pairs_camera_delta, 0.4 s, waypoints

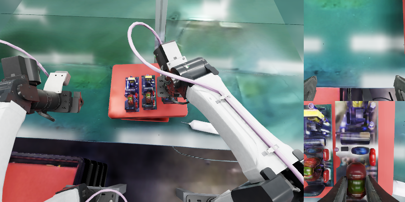R 66 -43 571, -1 4 100, 100 -3 1, 21. L -300 4 553, 2 5 100, 100 4 -2, 89. Camera 696, 0 -44 -90

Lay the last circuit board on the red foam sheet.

R: position x=-3 y=+11 z=+19 rotation rx=-0.2 ry=-0.1 rz=-0.5 grip=-13 | L: grip=+1
